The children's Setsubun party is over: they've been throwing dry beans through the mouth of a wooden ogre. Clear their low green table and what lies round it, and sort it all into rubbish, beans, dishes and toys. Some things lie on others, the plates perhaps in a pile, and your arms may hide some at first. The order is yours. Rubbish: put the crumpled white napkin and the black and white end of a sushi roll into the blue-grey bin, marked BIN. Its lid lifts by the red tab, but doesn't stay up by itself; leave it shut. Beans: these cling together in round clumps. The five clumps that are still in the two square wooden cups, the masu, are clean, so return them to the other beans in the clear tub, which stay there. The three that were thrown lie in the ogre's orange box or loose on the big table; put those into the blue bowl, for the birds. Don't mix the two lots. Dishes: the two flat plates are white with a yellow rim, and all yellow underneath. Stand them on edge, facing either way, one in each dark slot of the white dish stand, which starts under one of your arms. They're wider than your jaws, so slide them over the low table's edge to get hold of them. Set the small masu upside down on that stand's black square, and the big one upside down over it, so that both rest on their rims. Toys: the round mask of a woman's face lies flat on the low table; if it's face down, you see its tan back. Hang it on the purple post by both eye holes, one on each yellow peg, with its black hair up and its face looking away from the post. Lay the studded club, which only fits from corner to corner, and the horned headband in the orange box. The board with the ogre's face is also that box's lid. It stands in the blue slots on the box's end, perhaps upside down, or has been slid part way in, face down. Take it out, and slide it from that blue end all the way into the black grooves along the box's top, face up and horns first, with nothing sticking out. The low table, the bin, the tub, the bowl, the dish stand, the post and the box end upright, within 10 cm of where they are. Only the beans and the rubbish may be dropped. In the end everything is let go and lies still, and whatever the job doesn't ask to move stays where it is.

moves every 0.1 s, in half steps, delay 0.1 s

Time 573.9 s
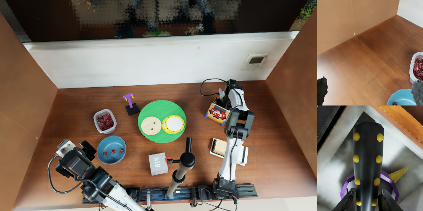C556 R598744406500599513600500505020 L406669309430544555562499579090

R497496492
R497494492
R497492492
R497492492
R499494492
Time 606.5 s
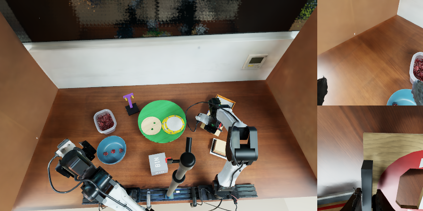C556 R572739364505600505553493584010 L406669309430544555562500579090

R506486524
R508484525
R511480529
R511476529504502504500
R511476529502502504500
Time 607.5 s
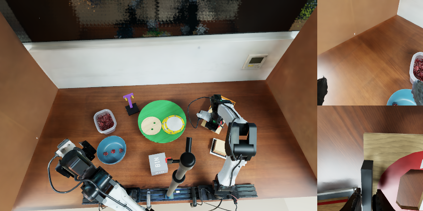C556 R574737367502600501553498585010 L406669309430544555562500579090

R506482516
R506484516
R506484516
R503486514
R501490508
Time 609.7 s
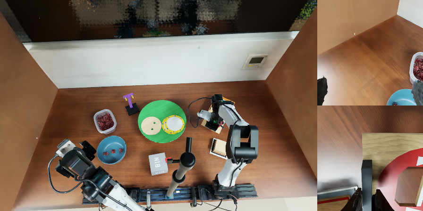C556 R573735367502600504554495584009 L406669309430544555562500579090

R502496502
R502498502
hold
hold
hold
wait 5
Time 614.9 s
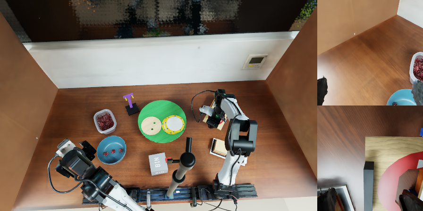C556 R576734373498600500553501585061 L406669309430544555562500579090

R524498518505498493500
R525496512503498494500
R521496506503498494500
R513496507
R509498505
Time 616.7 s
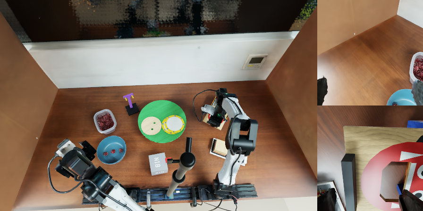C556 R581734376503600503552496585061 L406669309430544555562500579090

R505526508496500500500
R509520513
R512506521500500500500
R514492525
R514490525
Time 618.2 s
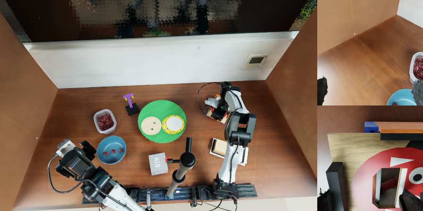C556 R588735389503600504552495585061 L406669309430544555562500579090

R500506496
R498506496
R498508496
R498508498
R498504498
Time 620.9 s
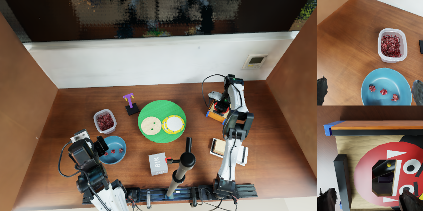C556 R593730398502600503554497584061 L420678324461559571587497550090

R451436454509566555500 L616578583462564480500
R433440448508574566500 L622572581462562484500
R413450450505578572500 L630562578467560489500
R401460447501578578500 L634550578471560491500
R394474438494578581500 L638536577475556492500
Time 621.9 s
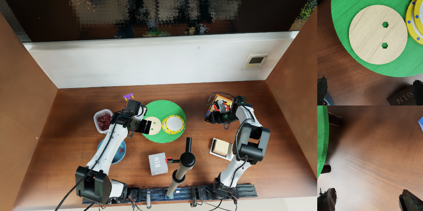C556 R568726373439575527579558518061 L475706357520592535595491471090

R406466397471548597500 L640544573486532499500
R419458405473540595500 L633548570488528499500
R439446431480526582500 L614546553490524501500
R455440448481516574500 L595544543490518501500
R471452469487508551500 L567530526492514501500
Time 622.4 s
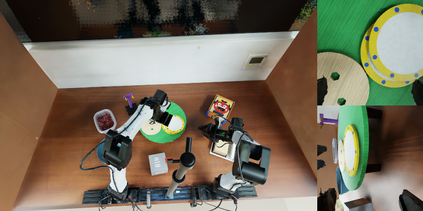C556 R554724358419541542542590493061 L502718372523595521588489454090

R479468474487502533500 L548520516494510499500
R484480479492500521500 L529508505496506498500
R488486483497500512500 L520500502
R490490483497500510500 L514500499
R490490483499498508500 L512500499
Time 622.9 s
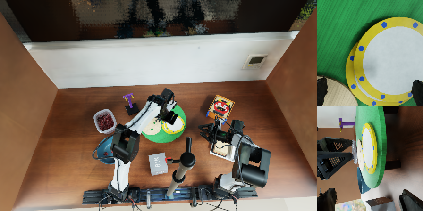C556 R552720356415530543527595487061 L508722375523596517586488451090

R493492489 L512500499
R495496492 L512502499
R497500494 L512502499
L508502497
hold
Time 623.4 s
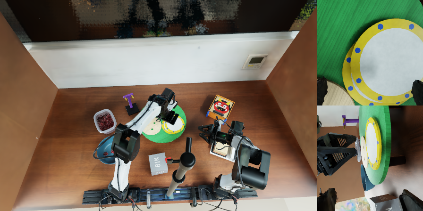C556 R551718355414527542524596487061 L509722375524596516586487450090

hold
hold
hold
hold
R500500500500500498528 L495526494496502502500
R500500500500500498528 L493552489492502505500
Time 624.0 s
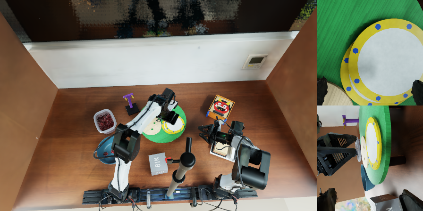C556 R551718354414527542524596487069 L509722375524596516585487449090

R500500502502500498513 L495560488492500505500
L493564489494500505500
L495548492
L495534492
L496524496500500500500
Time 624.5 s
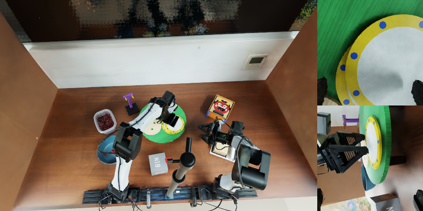C556 R551718354414527542524596487089 L510728375524596515585487449090

L498520500502500498500
L496518496
L493514493
L491514493
L491516493
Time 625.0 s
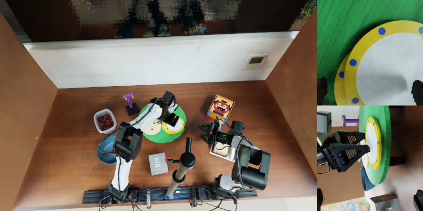C556 R551718354414528542525596487089 L511729376525595516585487448090

L491514493
L491514493
L491510493
L494504497
L496504496
L496504496
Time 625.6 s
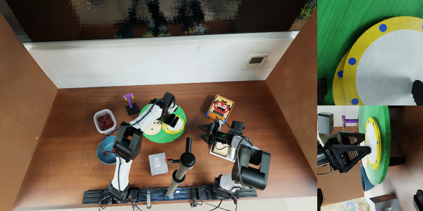C556 R551718354414528543525596487089 L510730375525595516585486448090

L496504496
L498504496
L497504494
L498504496
L498504496
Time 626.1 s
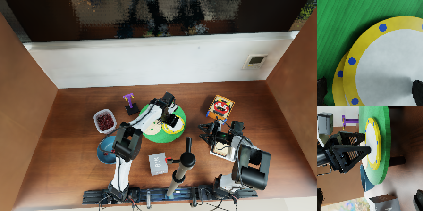C556 R551718354414528543525596487089 L510730375525595516584487448090

L498504496
L498504496
L498504496
L498504496
L498504496
L498504496
L500504496
L500504498
hold
L500494502502498500500
L503486506
L508492495
L517498486500500502500
L521496486
L529494485500498500500
L527494485
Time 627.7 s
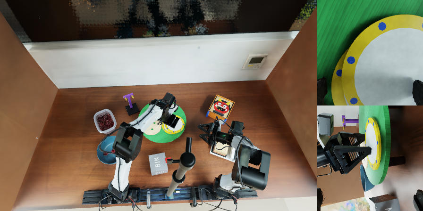C556 R551718354414528543525596487089 L510731375523596517585488449090

L525494488
L521494490
L521494490
L521492490
L519494492
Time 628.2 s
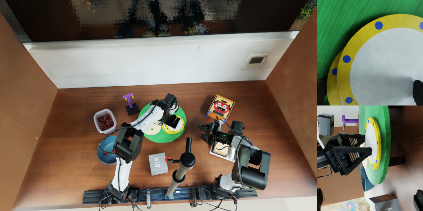C556 R551718354414528543525596487089 L511731374523596518586489450090

L517494492
L516494494
L514494497
L514494497
L512494497
L512494497
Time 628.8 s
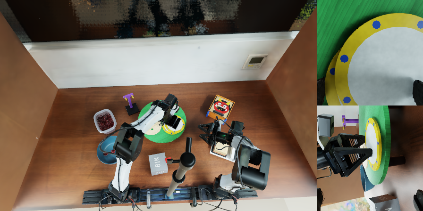C556 R551718354414528543525596487089 L512731373523596517586489450090

L508494499
L506494501
L506494501
L506494503
L506494503
L506494503
L504494504
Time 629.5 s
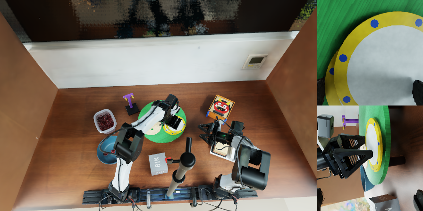C556 R551718354414528543525596487089 L513730372524596516585487449090

L500496504
L499496506
L497498508
L497498506
L495498509
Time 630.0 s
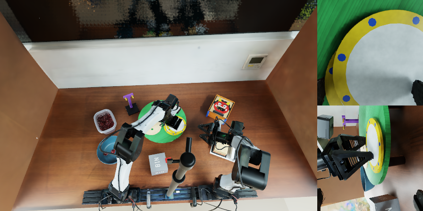C556 R551718354414528543525596487089 L514730372525596515585486449090

L495498509
L495498509
L491492515
L490486519506498501500
L494486517506498501500
L497490510
L499490508
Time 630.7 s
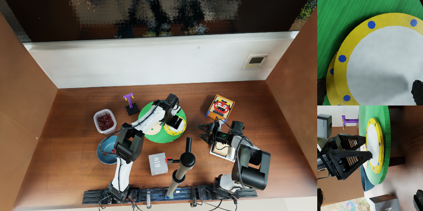C556 R551718354414528543525596487089 L514729372526596515585485449090

L501490506
L502492502
L502496498502498504500
L496496500
L492496505
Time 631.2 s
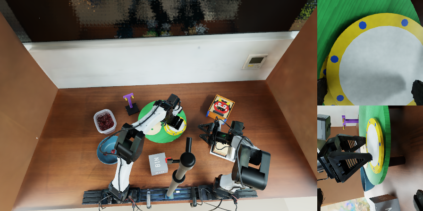C556 R551718354414528543525596487089 L516729371526596514584485447090

L491496509502494502500
L491496509502494502500
L491496509502496502500
L491496509
L493496509
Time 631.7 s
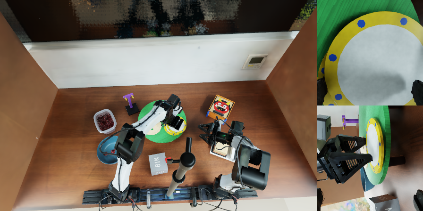C556 R551718354414528543525596487089 L516729370526596514584485448090

L493496509
L495498507
L496498504
hold
hold
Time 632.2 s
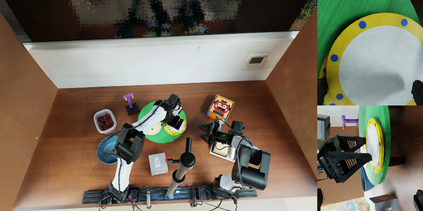C556 R551718354414528543525596487089 L516729371525596515584486448090

L502500500
L504500498
L508500495
L510498495
L506500495
L506500497
L506500495
L506500495
L506500495
L506500495
L506500495
L504500498
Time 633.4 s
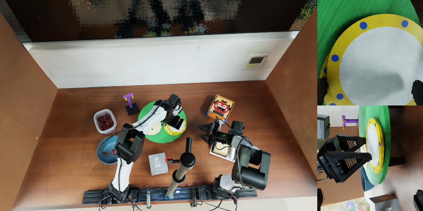C556 R551718354414528543525596487089 L516729371525596515585486449090

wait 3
L504500498
L510500495
L508500495
L506500495
hold
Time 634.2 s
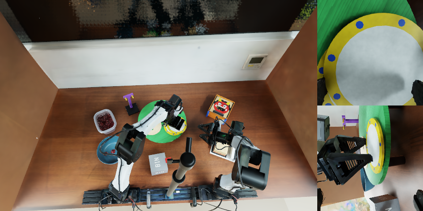C556 R551718354414528543525596487089 L517729370524596515585487449090

hold
hold
L508500495
L511500493
L510500495
L506500497
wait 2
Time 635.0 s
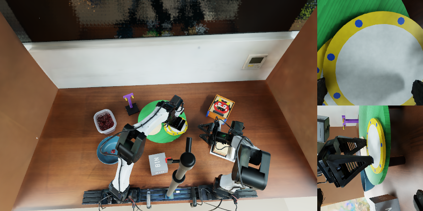C556 R551718354414528543525596487089 L518729369524596515585487449090

L502502504
L505506506
L515506505
L525504506
L535506505
L534508501
L527508493
L519506492
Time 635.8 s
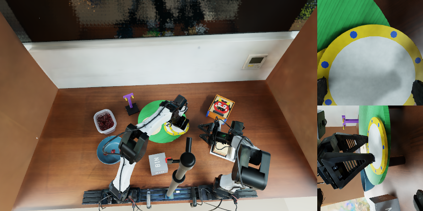C556 R551718354414528543525596487089 L524728370526595517584486448090

L512508495
L504508498
L498510500
L496510500
L496510500
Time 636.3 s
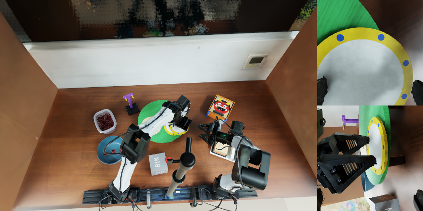C556 R551718355414528543525596487089 L527727369526595517584486448090

L496510498
L496508500
L496508500
L498508500
L496508500
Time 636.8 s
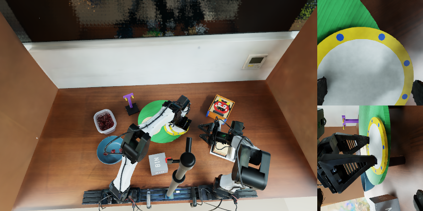C556 R551718355414528543525596487089 L527728369526595516584486448090

L496506500
L496506498
L496506498
L496506498
L498506498
L498506498
L498490504502498500500
L501474510504498498500
L486476519
L475476529504498498500
L467480529502500498500
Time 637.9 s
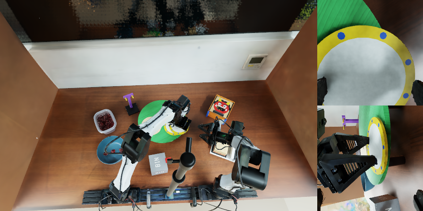C556 R551718355414528543525596487089 L526728369525596515585486449090

L467482529
L482482520
L495480511504506498500
L502480504504506496500
L507478505504504496500
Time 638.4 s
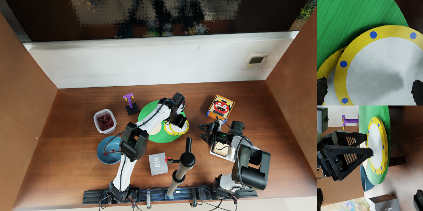C556 R551718355414528543525596487089 L520728373522596514586488450090

L507476507505504493500
L507476507505504493500
L507476507505502493500
L507476507505502493500
L507480505504500496500
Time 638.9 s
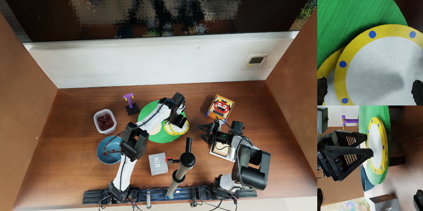C556 R551718355414528543525596487089 L520728373522596514585488449090

L504482504
L502486504
L500490500
L498492500
L498492500
L498492500
L500492500
L500494498
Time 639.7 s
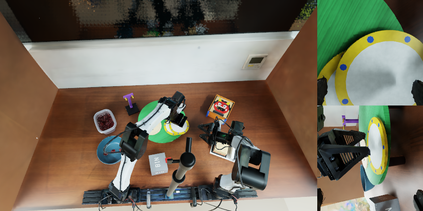C556 R551718355414528543525596487089 L521727374524596515585487449090

L500494498
L500496498
hold
hold
hold
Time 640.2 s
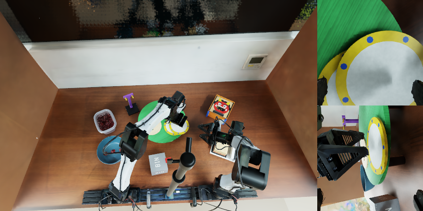C556 R551718355414528543525596487089 L521726374524596516585487449090

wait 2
L495516494498500502500
L493530491496500502500
L493534491
L495536492
L498526498498500500500
L500522502500500500500
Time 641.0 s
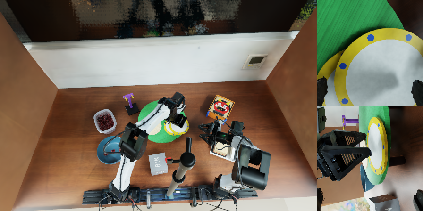C556 R551718355414528543525596487089 L521727373524596516585487449090

L500522500
L498522496
L498522496
L498522496
L496522496
L496522496
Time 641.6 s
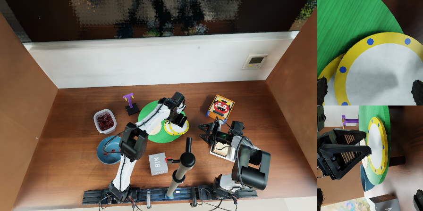C556 R551718355414528543525596487089 L521727374525595517585487449090

L495520494
L498516496
L498512498
L500508500
L500508500
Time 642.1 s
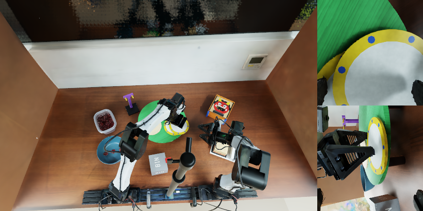C556 R551718355414528543525596488089 L521729373525596516585487449090

L500506500
L500506500
L500506500
L500506500
L500506500
L500506500
L500506500
L500506500
L500506500
L500504500
L500504500
L500504500
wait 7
L502496504502500500500
L505490506
L512494499
L519498490500502500500
L523498486
L529498483
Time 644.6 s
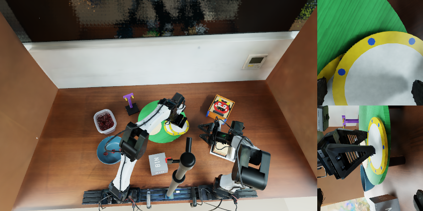C556 R551718355414528543525596488089 L521729374525596516585487449090

L534496477
L537496470
L532496473
L524496480
L519494484
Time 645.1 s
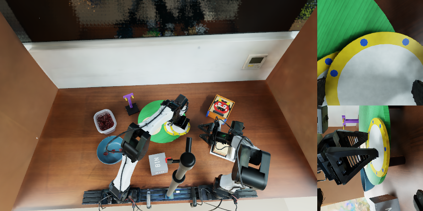C556 R551718355414528543525596488089 L524729372523596517585489448090

L517494484
L517494484
L517496484
L515494487
L511496489
